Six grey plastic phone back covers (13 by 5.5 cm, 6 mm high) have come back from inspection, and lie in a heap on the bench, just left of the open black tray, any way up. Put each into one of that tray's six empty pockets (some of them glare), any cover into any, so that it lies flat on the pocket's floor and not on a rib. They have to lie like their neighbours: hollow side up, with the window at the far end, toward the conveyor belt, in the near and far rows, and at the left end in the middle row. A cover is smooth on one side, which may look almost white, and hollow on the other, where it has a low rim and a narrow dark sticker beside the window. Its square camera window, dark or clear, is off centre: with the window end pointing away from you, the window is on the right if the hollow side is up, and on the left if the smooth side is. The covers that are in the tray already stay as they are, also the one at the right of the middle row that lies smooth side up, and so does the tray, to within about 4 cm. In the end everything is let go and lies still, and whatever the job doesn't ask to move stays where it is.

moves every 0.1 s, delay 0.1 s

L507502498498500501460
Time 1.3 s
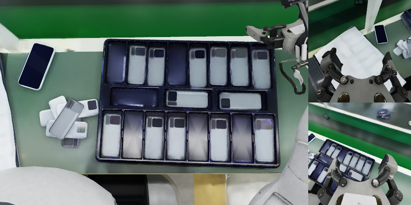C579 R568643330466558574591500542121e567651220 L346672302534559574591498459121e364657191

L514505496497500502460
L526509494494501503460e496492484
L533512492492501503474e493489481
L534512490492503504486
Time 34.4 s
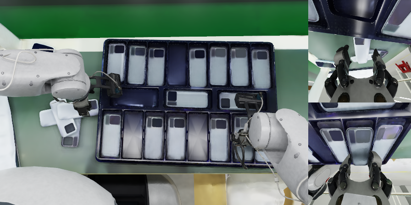C579 R570710262498600497600502498052e588601203 L445713291492599489520491402065e385612282

R500505499 L500510497
R500503499 L500508497
R500503499 L500508498
R500503500 L499508497
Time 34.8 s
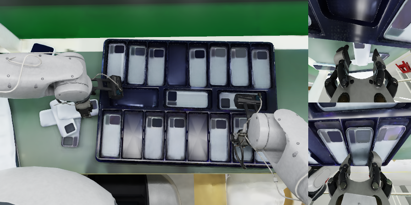C579 R570712261498600497600502498052e588601204 L445717291492599489520491402065e386614281

R500502500 L499506498
L499506498
L499507498
L499506497
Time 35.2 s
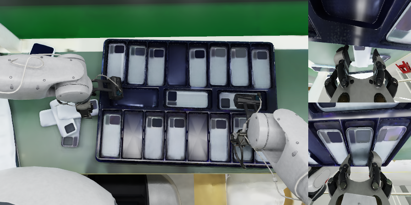C579 R569712262498600497600502498052e588601204 L445719291492599489520491402065e387615281

L500504497
R500500499499500500514 L500502498500501500477
R500500500499500500507 L500502498501501500477
L500501498500500500485
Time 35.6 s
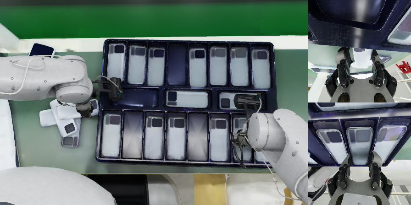C579 R569712261498600496600502498059e588601204 L445719290492599490519492402052e387615281

L500501498500500500491
L500501498500500500491
L500501499500500500491
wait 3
R501494500 L500494499
R501487500 L500488499
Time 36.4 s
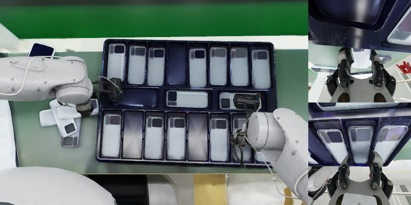C579 R570712261498600496600502497058e588601204 L445719289492599490519491402052e386614281

R493477504502498501511 L501473501
R484470508504496503511 L502461506501500498490
R474474513507494506507 L506462508502500494490
R469482516508493508500 L508469510502500492490
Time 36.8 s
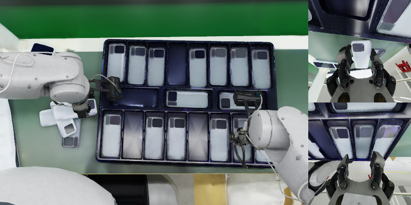C579 R565702264495600500600505502068e588600200 L445708289495599489519490402052e382610281

R468487516507493508500 L509474508502500492490
R467489517508493508500 L512476510503501490490
R464490517508492508500 L514477510503501487490
R463491516508491509500 L514478511503500487490
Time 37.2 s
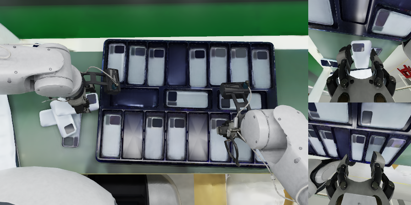C579 R553698271485598510598514512068e588600200 L450700292510599491517490402052e375606281

R463491516508491509500 L514479511502500486490
R464491516508491509500 L514479510503501485490
R466491514508491509500 L511481510503500487490
R466491514508491509500 L512481508502500487490e482506491
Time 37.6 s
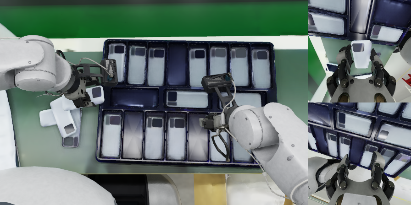C579 R540695278472594519594523526068e588601202 L455693295529596494514489402052e368605278

R464491515509491510500 L514480509502500485490e481508489
R469492512507492508500 L511483507502500487490
R470492511507491508500 L510483508503500487490
R465491514509489510500 L513482508503501484490
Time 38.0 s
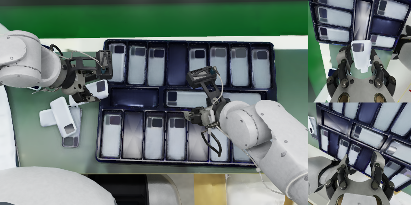C579 R529692285459588525587529540068e588602206 L460686297547588496511489401052e361607274

R473494511507492508500 L509486507502500488490
R473494510508492509500 L508486506502500487490
R468491513510490511500 L512482507503501483490
R477495507506492507500 L506488506502500489490
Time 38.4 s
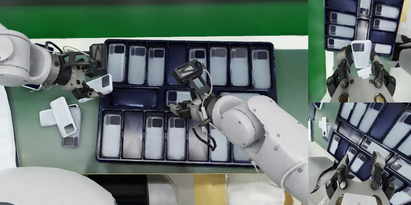C579 R517689291444577531577533555068e589603211 L465680299565576498508490401052e356610271

R477495508506492507500 L506489506502500488490e491512490
R471493511510489511500 L511485507503500483490e490516488
R467492512511487513500 L509485509502499480490
R470494510510488512500 L509486507502500480490
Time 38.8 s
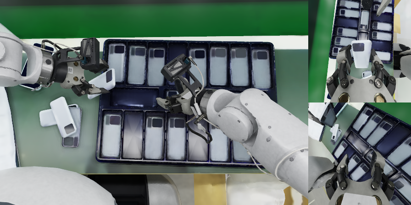C579 R507686297431565532564534569068e588605218 L469675301581559499505491401052e353615267

R471494510511488512500 L506488508503500481490
R472495508511488512500 L506489506503500481490
R475496507510488512500 L505490506503500481490
R477496507510487512500e493518521 L505492505502500481490
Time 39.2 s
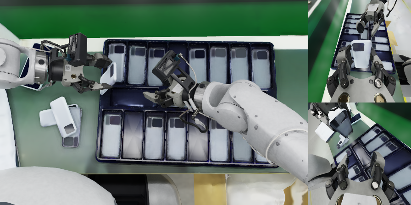C579 R496683302416547529545530584068e587609227 L472671303594534500502494400051e352621263

R479497506511487512500e491521520 L504493505502500481490e507526491
R481498505509490512500 L504495504502500482490e509526491
R487500501505493507500 L502498504501500489490
R489498502506493507500 L501499503502500490490
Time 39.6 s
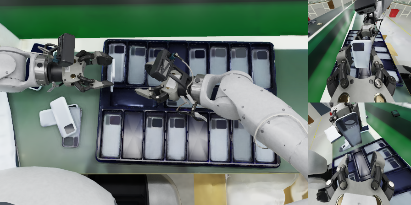C579 R490682305408532521529522593068e583615235 L473669304599511500500495400051e354629260

R489496502507492509500 L501495503503500488490
R490498502506492508500 L501499502501500489490
R491498502506492507500 L501499502501500493490
R492497502507492508500 L501499503501500495490
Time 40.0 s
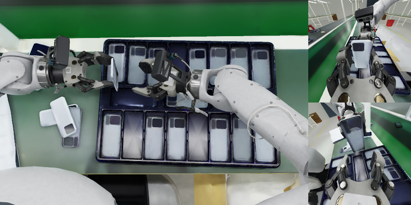C579 R487681306403520513516514598068e580619240 L474668304600496500499498400051e357633259

R492497501507492509500 L501498502501500496490
R492498500508491510500 L501499502
R493498500509490511500 L500499502
R494499500507492508500 L500498502
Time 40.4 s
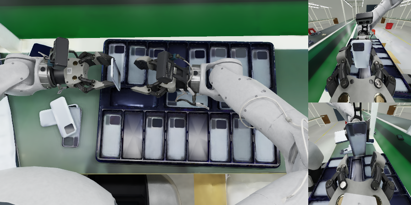C579 R484679307400506502502502600068e576624246 L474668304600493499499498400051e358635259

R495500501504495505500 L500498502
R497499500501497503500 L500498502
R498499499e497498506 L500498501
R498498499e499497504
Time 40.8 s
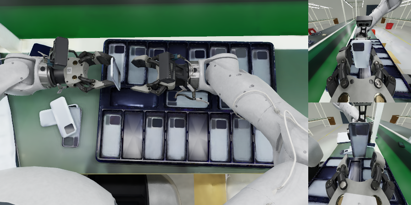C579 R483680307400503498498499600068e572627250 L474668304600493500499498400051e358635259

R498498499
R498497499
R499499499
R499500499
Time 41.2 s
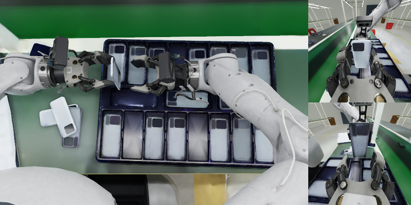C579 R483679307400502498498499600068e572626250 L474668304600493500499499400051e358635259

hold
hold
hold
hold
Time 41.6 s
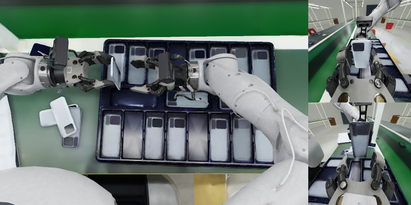C579 R483679307400502498498499600068e572627251 L474668304600493499499499400051e358635259

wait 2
R496500500
R491501500
R485502499499499499500
R482503499
R484501498
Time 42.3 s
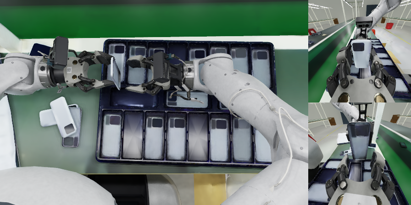C579 R478680307400503497497500600068e571627252 L474668304600493499499499400051e358635259

R488500499
R492501499e496497506
R493501499e496496507
R495500499
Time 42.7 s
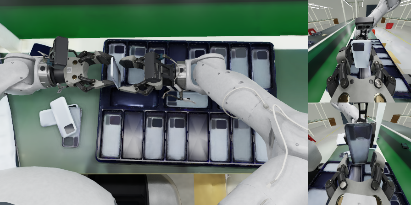C579 R474680307400502497497500600068e569627253 L474668304600493499499499400051e358635259

R497500499
R499501500499500500475
R500501500499500500475
R500501499499499500484
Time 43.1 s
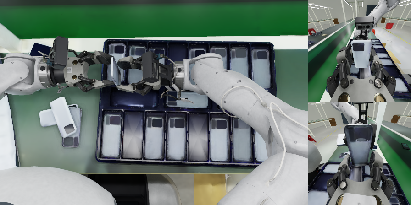C579 R473680307400502497497501600053e569627254 L474668305600493500500499400051e358635259

R501501500500500500491
R501501500500500499491
R501501500500500499491
L500500500500500500515
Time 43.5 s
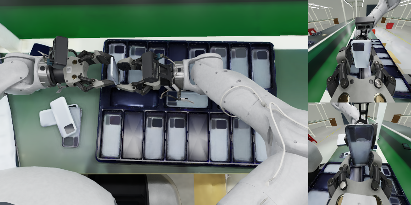C579 R473680307400502497497501600053e569627254 L474668305600493500500499400051e358635259

L500500500500500500515
L500500500500500500511
hold
hold
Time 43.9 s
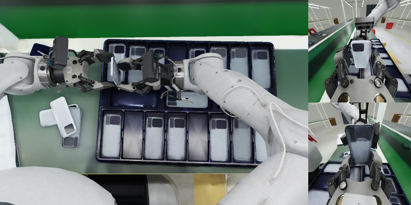C579 R474680307400503497497501600053e569627254 L474668304600493500500499400065e358635259

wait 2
L494501500
L487501500
R505500499 L475505498501501502500
R510501498499501499490 L467508496503502504500
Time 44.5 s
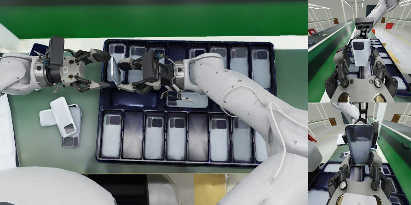C579 R474680307400503496496501600053e570626254 L469668304600493498498499400065e355633258

R508501499 L476506498502501503500
R515503493496504497490 L478509495504503506500
R524505487494506495490 L474513489508506511500
R521504490496505496490e516486485 L479510495506504508500
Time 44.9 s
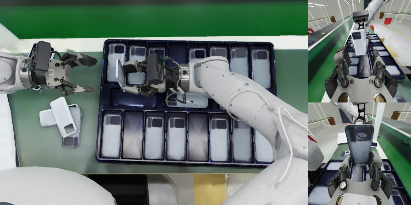C579 R480682304400507501501506600053e574624250 L458672301600503493493506400065e350630256

R521504488494507494490e517483481 L482509494506504508500
R524506483491509491490 L479515490508507512500
R522505485493507493490 L481512494507505510500
R521505485494508494490 L482510494507505509500
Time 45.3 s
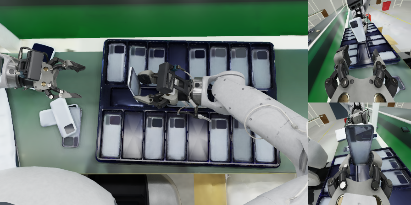C579 R489685298402518509512515598053e581617240 L451676299598517487485514402065e346625255

R524506483491510491490 L478515489509507512500
R519505486493507494490 L483510494507504509500
R519503488494508494490 L484510495507505509500
R523507484491510491490 L480514491509507513500
